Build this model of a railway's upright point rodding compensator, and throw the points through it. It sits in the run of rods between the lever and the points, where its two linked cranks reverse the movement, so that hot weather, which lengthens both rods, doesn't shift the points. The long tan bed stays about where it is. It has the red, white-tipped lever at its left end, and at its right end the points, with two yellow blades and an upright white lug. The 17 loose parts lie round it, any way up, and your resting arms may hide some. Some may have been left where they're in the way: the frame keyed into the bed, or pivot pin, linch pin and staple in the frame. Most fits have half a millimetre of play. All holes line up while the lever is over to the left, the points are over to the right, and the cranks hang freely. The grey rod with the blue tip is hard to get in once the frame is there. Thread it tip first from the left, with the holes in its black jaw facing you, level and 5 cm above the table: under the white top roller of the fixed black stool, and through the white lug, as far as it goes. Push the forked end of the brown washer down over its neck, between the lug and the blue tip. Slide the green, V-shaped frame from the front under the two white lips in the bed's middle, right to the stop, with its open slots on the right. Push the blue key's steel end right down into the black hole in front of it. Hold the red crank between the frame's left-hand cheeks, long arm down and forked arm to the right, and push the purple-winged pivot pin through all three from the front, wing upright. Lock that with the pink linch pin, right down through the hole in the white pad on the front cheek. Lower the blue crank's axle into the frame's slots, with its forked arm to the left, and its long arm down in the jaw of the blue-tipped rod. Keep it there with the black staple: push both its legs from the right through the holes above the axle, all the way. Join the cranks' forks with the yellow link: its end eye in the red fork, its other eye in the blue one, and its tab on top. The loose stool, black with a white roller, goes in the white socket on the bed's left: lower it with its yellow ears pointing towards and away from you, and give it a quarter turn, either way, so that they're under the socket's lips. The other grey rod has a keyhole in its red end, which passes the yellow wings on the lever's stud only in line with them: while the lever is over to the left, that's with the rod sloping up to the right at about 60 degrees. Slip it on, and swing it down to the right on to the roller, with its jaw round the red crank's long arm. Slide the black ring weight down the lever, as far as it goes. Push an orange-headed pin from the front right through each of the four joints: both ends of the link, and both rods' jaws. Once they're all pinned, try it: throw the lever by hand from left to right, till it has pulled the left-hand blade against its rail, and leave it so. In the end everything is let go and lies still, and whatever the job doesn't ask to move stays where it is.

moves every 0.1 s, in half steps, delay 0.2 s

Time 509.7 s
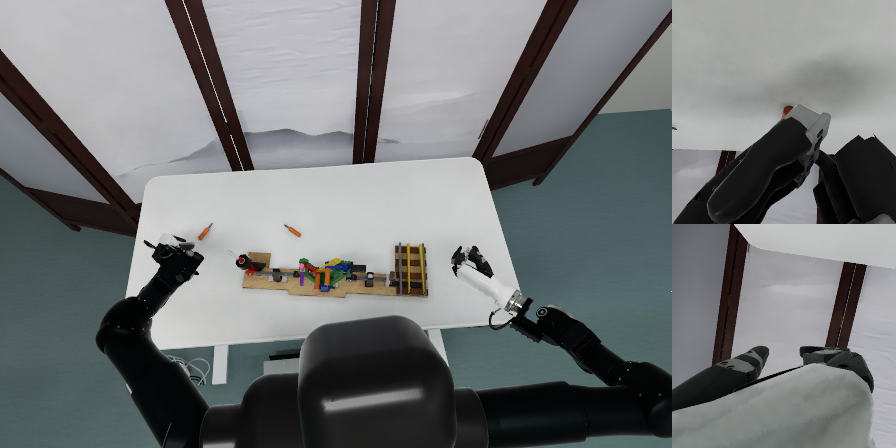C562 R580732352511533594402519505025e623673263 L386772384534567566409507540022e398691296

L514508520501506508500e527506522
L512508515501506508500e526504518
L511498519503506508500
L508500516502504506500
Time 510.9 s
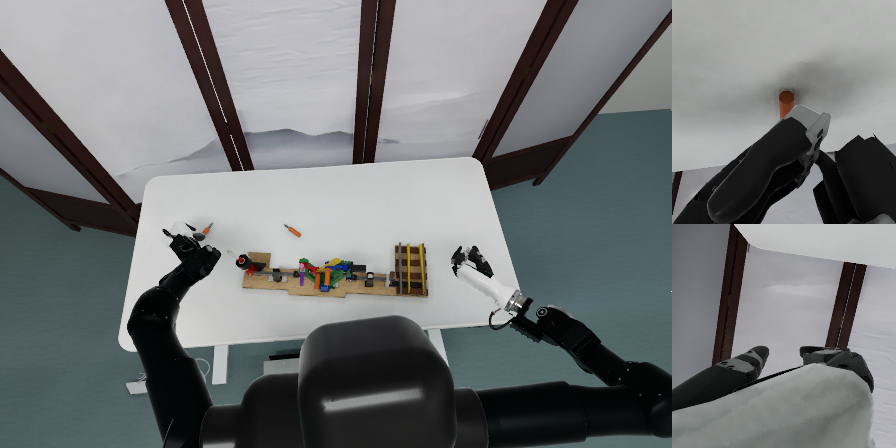C562 R580732352511533594402519505025e623673263 L392774393532569565413495549022e408695303

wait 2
L496510499
L493520498
L501524497
L506524498
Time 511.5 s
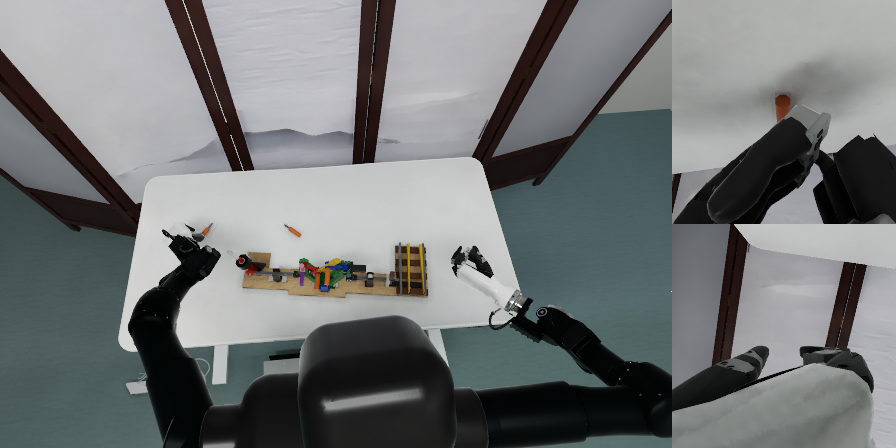C562 R580732352511533594402519505025e623673263 L391775393531569565413494549022e408696303

L506522500
L504520501
L504514501
L504514501
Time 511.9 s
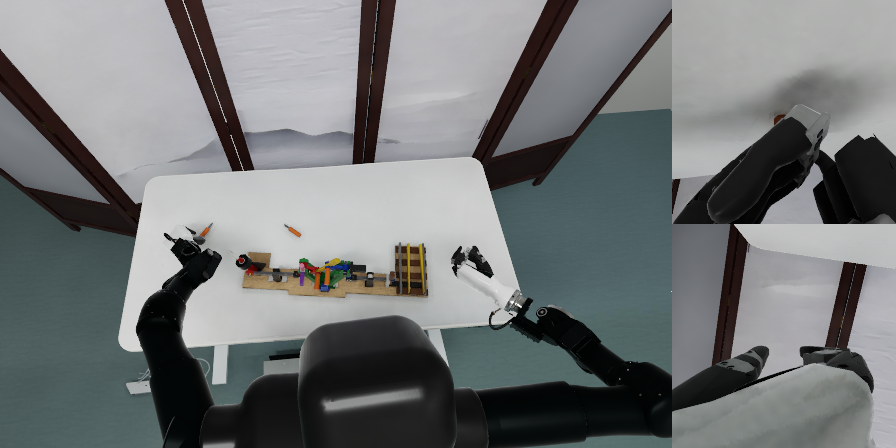C562 R580732352511533594402519505025e623673263 L391779393531570565413494549022e410700303

L505516502
L506516500
L506510500
L504504501
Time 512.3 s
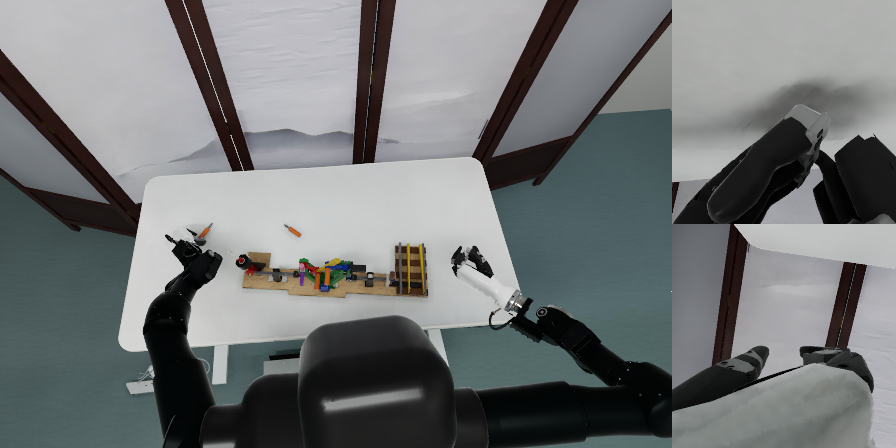C562 R580732352511533594402519505025e623673263 L390782393531570565413494549022e412703303

L504500501
L504500501
L503500501
hold
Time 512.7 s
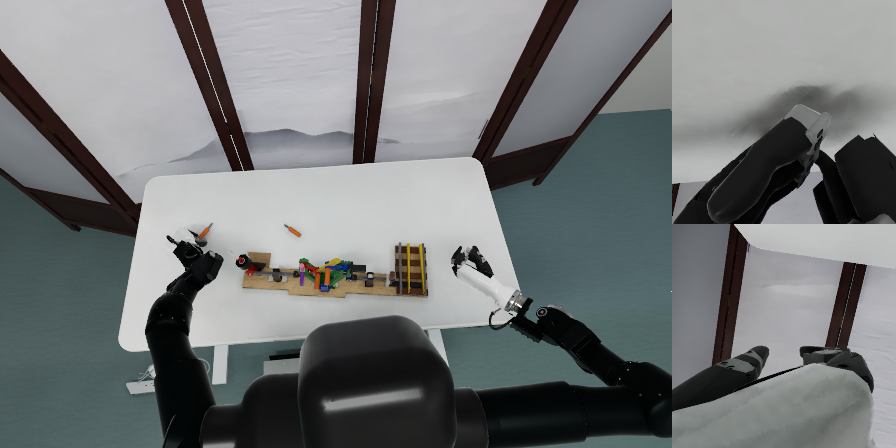C562 R580732352511533594402519505025e623673263 L391783393532570564413494549022e412704303

hold
L503500501499502498478
L503500501499502498478
L498498501500500500494
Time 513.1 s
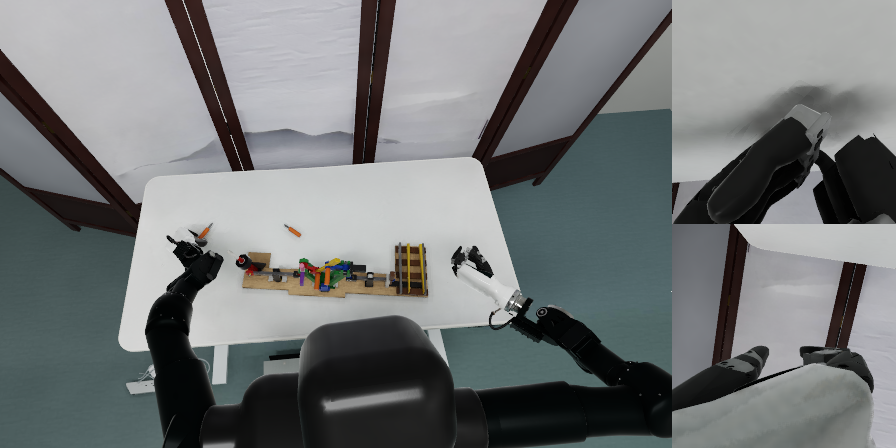C562 R580732352511533594402519505025e623673263 L391783393533570564413495549011e412704303

L498498501500500500494
L498500501500500500494
hold
hold
hold
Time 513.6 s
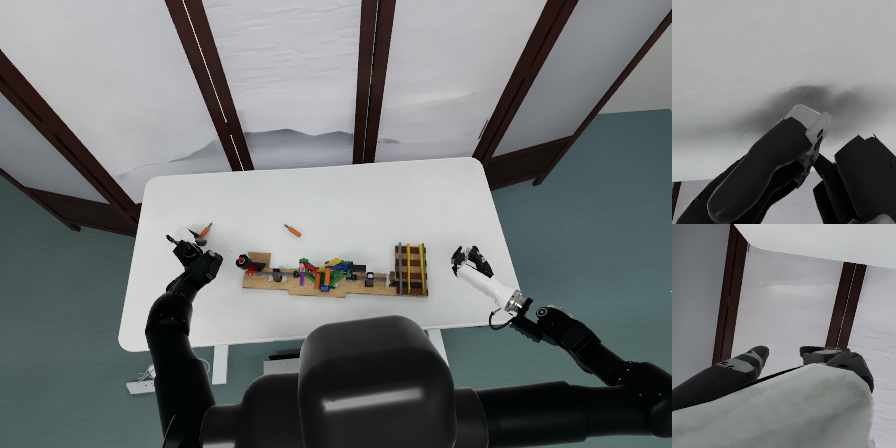C562 R580732352511533594402519505025e623673263 L391783393532569564413495549011e412703303

hold
L502484499
L502466499
L494450502
L491448503
L492466503
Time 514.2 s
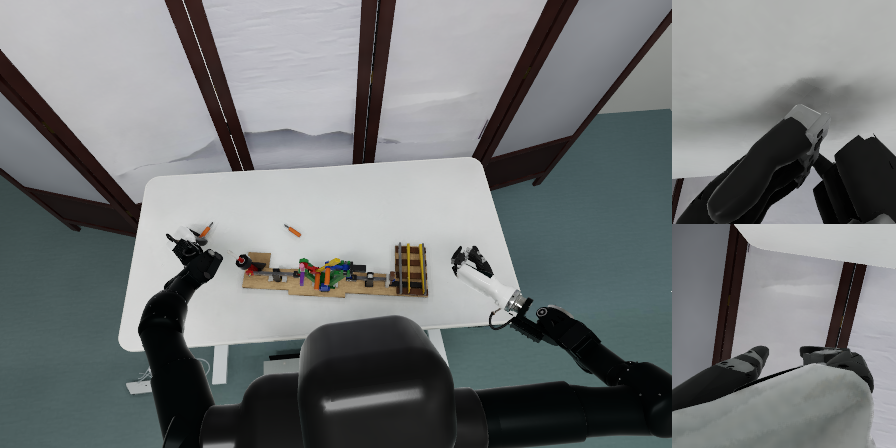C562 R580732352511533594402519505025e623673263 L392780392533570564413496550011e410700303

L495484504
L496496501
L496498501
L496498501
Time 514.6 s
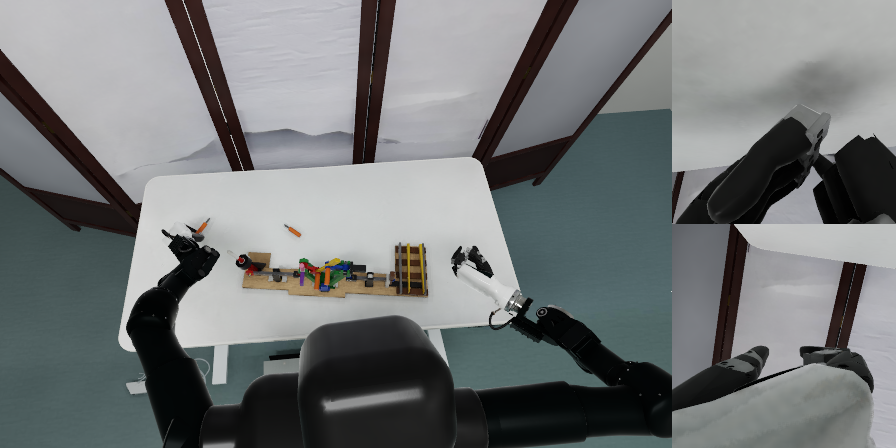C562 R580732352511533594402519505025e623673263 L392775393533569564413496549011e407695302

hold
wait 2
L509492471497496492494
L518486444494492483494
L513480436494490479494
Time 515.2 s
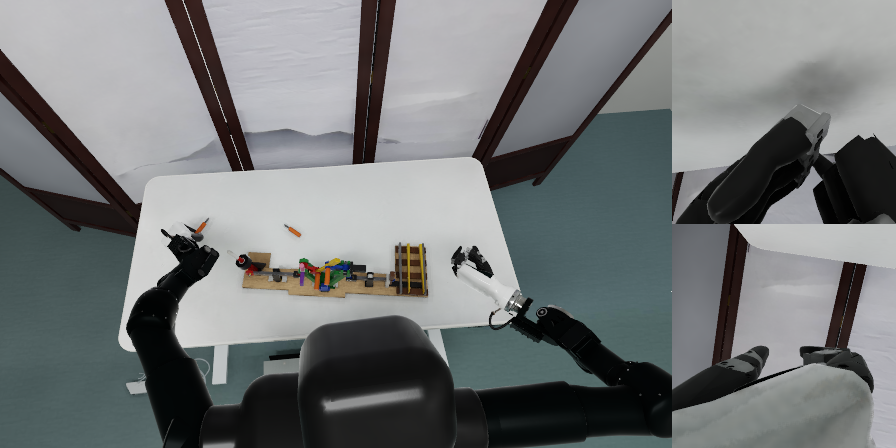C562 R580732352511533594402519505025e623673263 L392775392533570564413497549011e406694302

L513478438496490478494
L519482436496490478494
L521482435494490479494
L510488462497492486494e483470483
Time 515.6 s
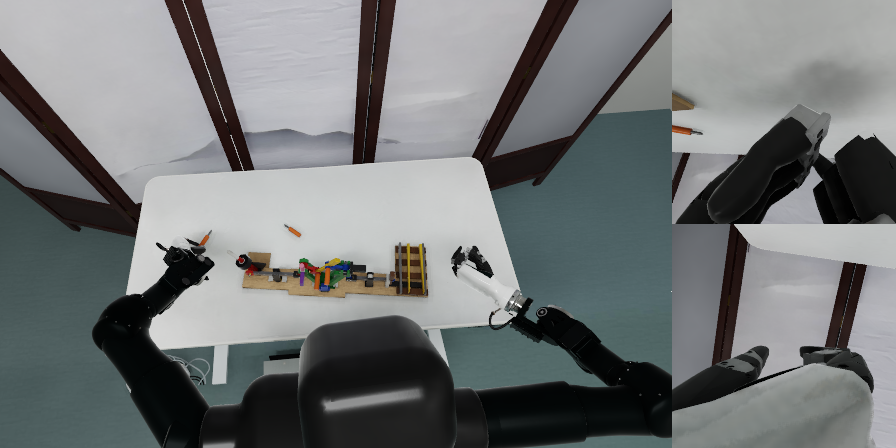C562 R580732352511533594402519505025e623673263 L397772377541567563411514543011e397685295

L510488464497492486494e487470483
L527484452498492482494
L529484440496492478494
L514490463497494486494
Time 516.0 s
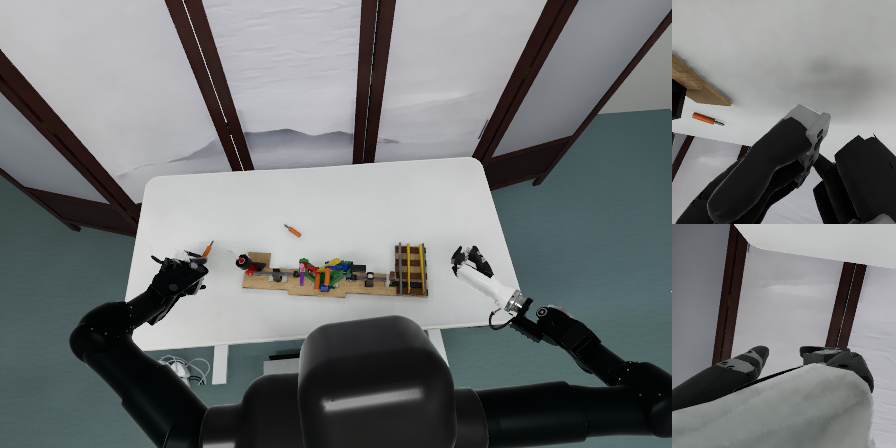C562 R580732352511533594402519505025e623673263 L401770369544564563411524538011e393680291

L517490466497492486494
L531490452495490481494e488476479
L536490442494490479494e486474473
L542484451497492480494
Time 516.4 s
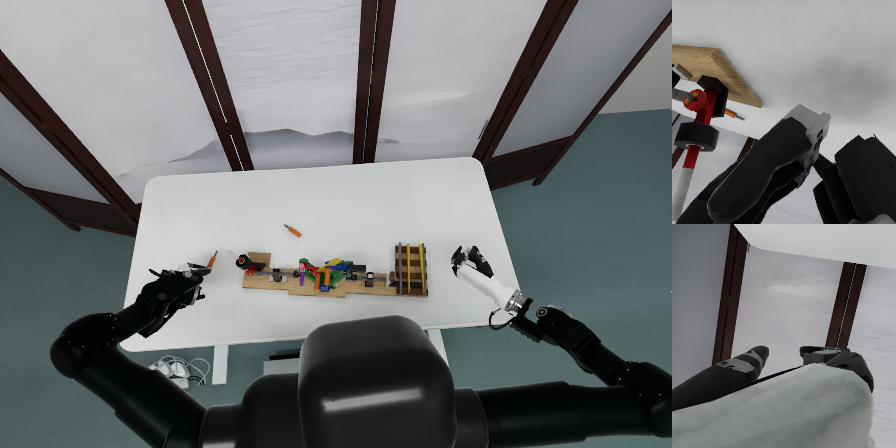C562 R580732352511533594402519505025e623673263 L406769359549561563413537532011e389677285

L548490450494492479494
L549492452494490477494
L528496471497494486494
L531500474496494489494
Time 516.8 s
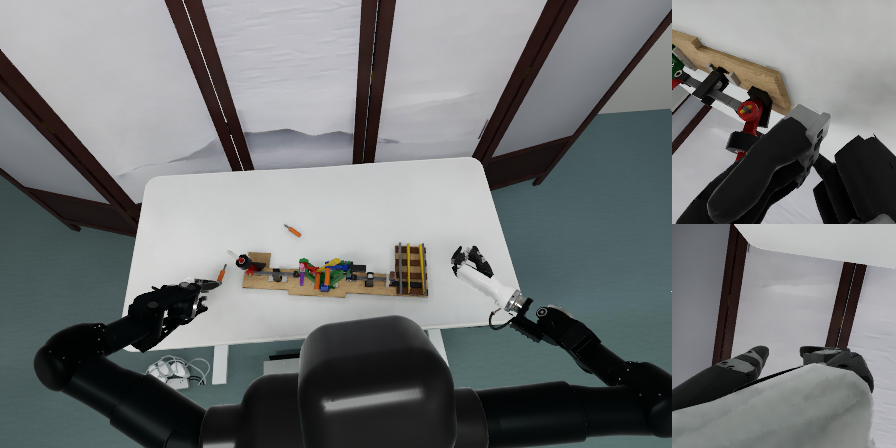C562 R580732352511533594402519505025e623673263 L415767348554555563418551525011e386674280

L550500467496492482494e501496502
L562502460494492479494e503496503
L536498482498496490494
L542500487498498490494
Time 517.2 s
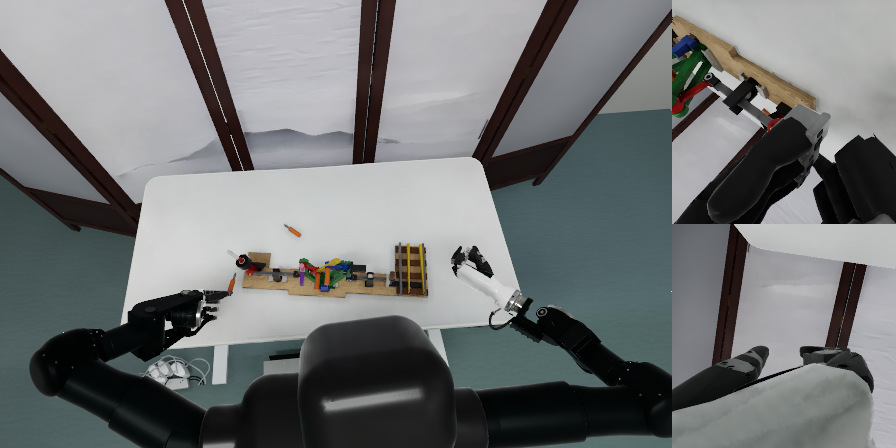C562 R580732352511533594402519505025e623673263 L425768340557550565424563518011e386674279

L560502482496494484494
L574500481496496482494
L546498492498500490494
L547502494497500492494
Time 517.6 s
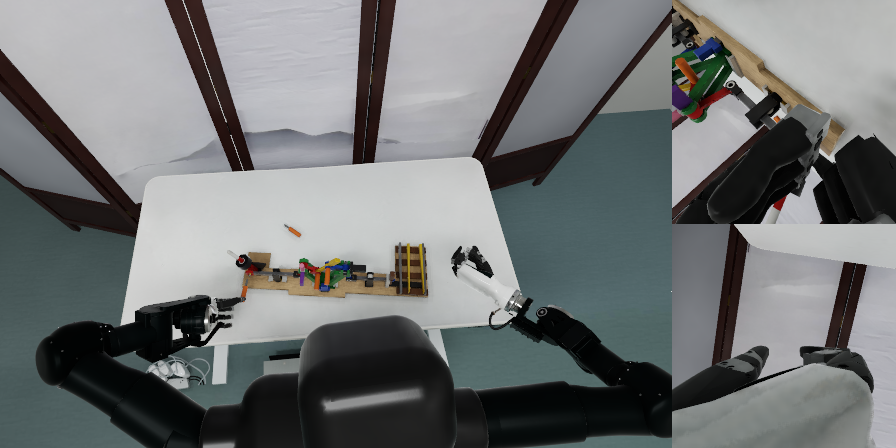C562 R580732352511533594402519505025e623673263 L433768337559547566429570513011e388672283

L561506492495494487494e529500538
L578506491496496484494
L547504494499500492494
L546510492495500493494
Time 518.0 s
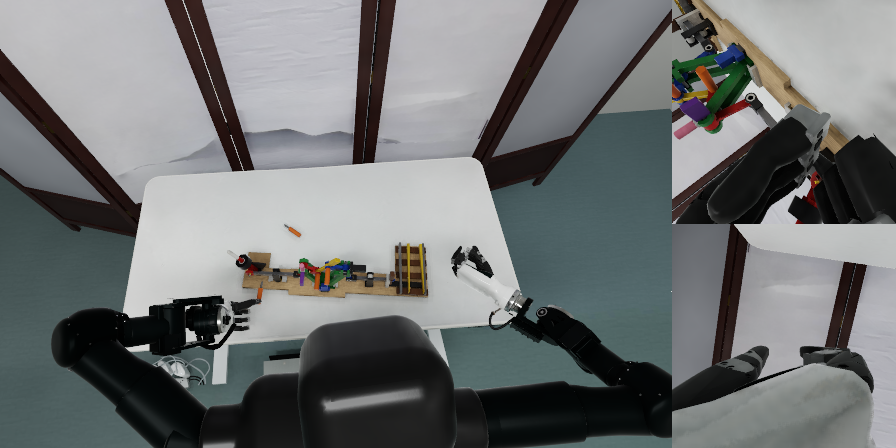C562 R580732352511533594402519505025e623673263 L444769336560543567435576509011e392672289

L561512497495496491494e536512540
L570512500496498489494e541514542
L547508500499500492494
L536506504501500496494
